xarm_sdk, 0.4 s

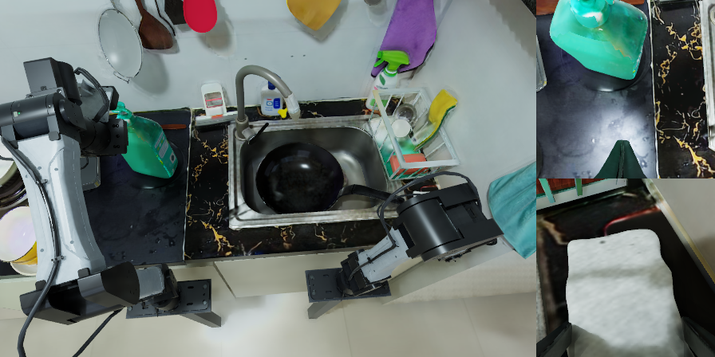R 171 -501 185, 73 -27 -63, -34 -94 1, 63. L 269 273 491, 48 1 -88, -2 -100 -2, 0. Camera -139 -17 1021, 49 -3 -87, -8 -100 -1
right.set_servo_cartesian([171.0, -501.4, 184.6, 179.1, -51.0, -19.0])
right.set_gripper_position(544)
left.set_servo_cartesian([269.0, 273.2, 491.1, -178.6, -28.7, -1.7])
left.set_gripper_position(0)

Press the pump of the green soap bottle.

right.set_servo_cartesian([168.9, -503.9, 184.6, 178.2, -50.7, -18.8])
right.set_gripper_position(184)
left.set_servo_cartesian([269.1, 273.2, 491.2, -178.6, -28.8, -1.7])
